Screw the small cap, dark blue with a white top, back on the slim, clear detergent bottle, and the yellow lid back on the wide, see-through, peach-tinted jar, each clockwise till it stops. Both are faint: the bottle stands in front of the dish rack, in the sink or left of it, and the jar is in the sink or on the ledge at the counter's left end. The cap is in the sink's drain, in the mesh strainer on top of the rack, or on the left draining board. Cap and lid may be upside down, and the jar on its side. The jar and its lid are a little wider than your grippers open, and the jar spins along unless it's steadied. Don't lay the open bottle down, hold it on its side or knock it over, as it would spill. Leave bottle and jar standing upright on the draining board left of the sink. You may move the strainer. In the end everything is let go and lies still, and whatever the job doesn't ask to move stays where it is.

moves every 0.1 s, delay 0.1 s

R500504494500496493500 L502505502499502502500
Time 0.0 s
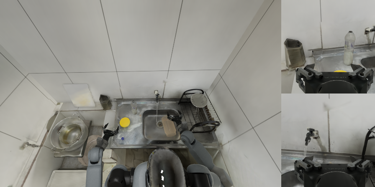C550 R571748401483523596599502517103e640760262 L436752369524528593597501474102e421757214

R500509487500491486500 L504510504498503504500
R502511484500489483500e544443494 L505512505497504505500e471476502
R503511485500490483500e542437498 L505512505497504505500e466470502
R502513484499490483500 L504515504497504505500
R500512484499489483500 L504514505497504504500
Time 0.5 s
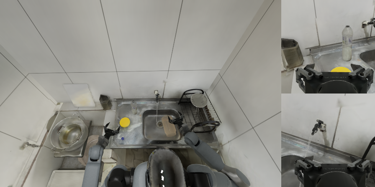C550 R571753394473529592591476534103e654740261 L438757372528533590594509468102e410749216

R501511484500489483500 L504513505497504504500e475477509
R502510485500490484500e518446501 L504512505497504505500e472473510
R501512484500490484500e514447503 L504515504496504505500
R501511485500489483500 L504514505497504505500
R501512485499488484500 L503513505497504505500e480479513
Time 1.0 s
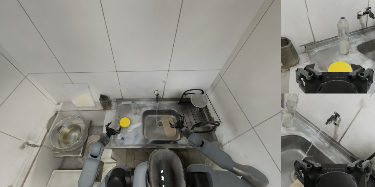C550 R571758387466538586571451550103e662716260 L441763375531541586590515460102e400740221

R501511486500488484500 L504512505497504504500e478476515
R502511487500489484500 L503513505496503505500
R502511487500489485500 L504513505496503505500
R502510488500488485500 L505512505496503504500
R502511488500488485500 L503512505495502504500e482477520
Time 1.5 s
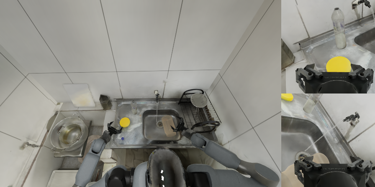C550 R571764380460549577542434563103e663700261 L443769377533548581586520453102e391731230

R502509490501488486500 L504511506495501504500e481473523
R502509491500487486500 L504512505495501504500
R503509492500487486500 L504512503494500503500
R503508493501487486500 L504509505494499503500e487478526
R503509493500487486500 L505508505494498502500e486473528
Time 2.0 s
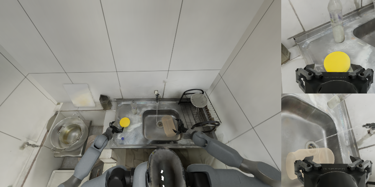C550 R571768375457559569510428568103e663695262 L446774380531557576585520451102e385723240

R502508493500487487500 L504509504493498503500
R501507494501487488500 L502507503493498502500
R501508494501487488500 L503504503494497501500
R501507495500487488500 L502504503494496501500
R500505496500487489500e496551499 L503504502494496501500e495478524
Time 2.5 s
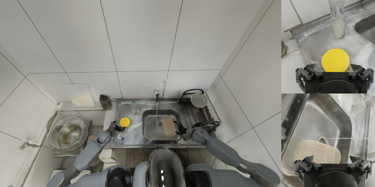C550 R573774369458570557473430566103e663704261 L448777381526567570587516453102e380713253

R499502499501487490500e496532506 L502503502494496501500e496478522
R501506497501486488500 L502502502495496500500
R500506497501486488500 L501501503495496500500
R500506496500486489500 L501502502495496500500
R500506497500486489500 L500501502495495500500
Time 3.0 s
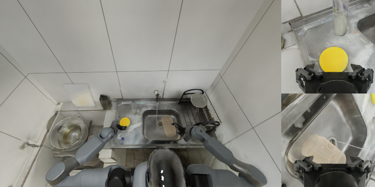C550 R573778366461581545439441554103e660723265 L450779382520574564591511459102e379703266

R501507497500486488500 L501502501495495500500
R499506496500486488500 L501501502495496501500
R499506497500486489500 L501500503495495500500
R499507497500485489500 L501499504496495500500
R501508497500486488500 L501499504496495500500
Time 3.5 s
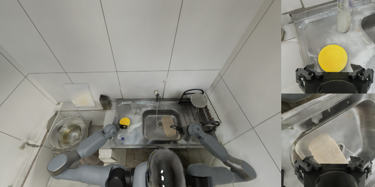C550 R574782363469588536418456536103e658731273 L451780382515580558594507466102e380696274

R500507496500486488500e498498519 L501500502495495500500
R499507496500485488500e499492520 L501500503495495500500
R503507496500485487500 L501500503495495499500
R501507496500486488500 L500501503495495500500
R499507496500487490500 L500501503496496500500e508476517
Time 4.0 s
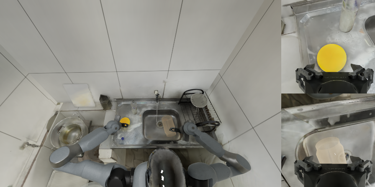C550 R576787361483594528403480510103e656731283 L452780383511586550597502475102e382687284

R499506496499488491500e499490517 L501500503497496500500e509475515
R500505497500491492500e502484515 L499500502497497500500
R503504498500491491500 L499500501497497500500
R501505496499488491500 L500500501496496500500
R498505496500490493500 L500500503497497500500e511479513
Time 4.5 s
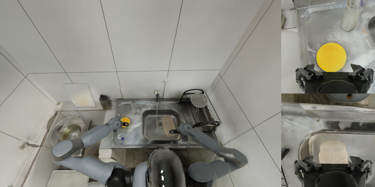C550 R577789359494597525401496490103e654729290 L453780383509589545598500481102e386680290

R499503498500496497500e501490507 L499500503e508483508
Re502490504 L497500501
R502499501
hold
hold
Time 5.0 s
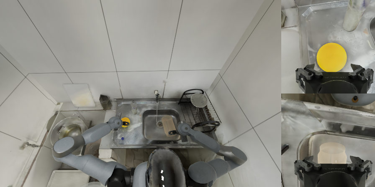C550 R576790358495597525401499486103e654728292 L453780384508590544598500482102e388675293

hold
R498513502 L500513502
R496526504 L500526503
R493533501 L499533500
R494533502499501500500e496500509 L499532500e509498519
R495528502e498493511 L499523503e510495518
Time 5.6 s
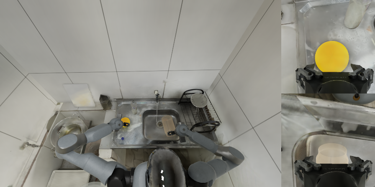C550 R574802360495597525401498487103e652731293 L453791385509589544598499482102e390676298

R500522504 L499515507
R500518505 L500507508
R499518503 L500502505
R498518503e498494509 L501500504
R498518503e498491511 L501501503
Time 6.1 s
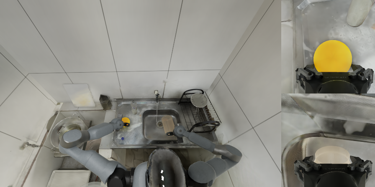C550 R574812362495597525401498487103e652731295 L453795388508589544598500482102e393674303

R501509503500500499486 L501501501500500500488
R500503500500500499486 L501501500500500500488
R499500500500499500488 L501501500500500500489e503497502
R499500500500499500488 L501501500500500500489
R499500500500500500488 L501501500500500500489
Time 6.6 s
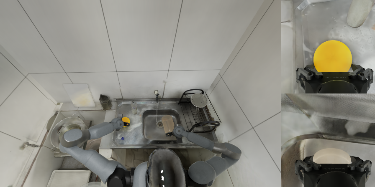C550 R574814363496597525401499487101e652729297 L453795388508589544598500482101e394674304

R500485500 L500486499
R499470500 L500471499
R499475504 L501476502
R499490504e502491503 L501492501
Re501493502
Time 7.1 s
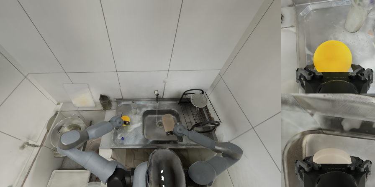C550 R574807363496597525401499487101e652726298 L453788389508589544598500482101e393672301

hold
hold
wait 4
R499485500499500501490 L500494499
R498471500499501502490 L499488499502499501490
R492464504498503506490 L499485500503498501490
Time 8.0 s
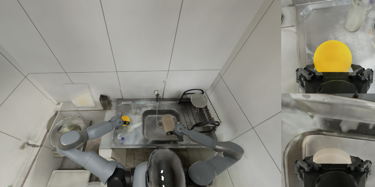C550 R573803362495597523401498488101e653723299 L453786388507589544598501483101e393671300

R486467501495505510490e504477503 L500487498
R485468503495507512490e505476501 L499486499502499501490e502489493
R486469503494508513490 L498486499502498501490e503487494
R484471502493508514490 L499485498502499501490
R484470503494508514490 L499486499503499501490
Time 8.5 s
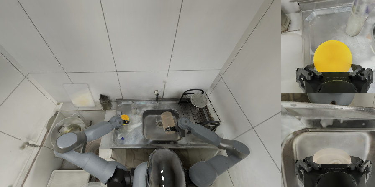C550 R563785361473596512404473501101e655714299 L452778388504588548599503486101e392667295

R484470503494508513490 L499486498502498501490
R483470502493508513490e503488497 L499486498502498500490e502490493
R483470502493508514490e503489496 L499485500502499501490e502489493
R485471502493508514490 L500486499502499501490
R484471501493508514490 L500486499502499501490
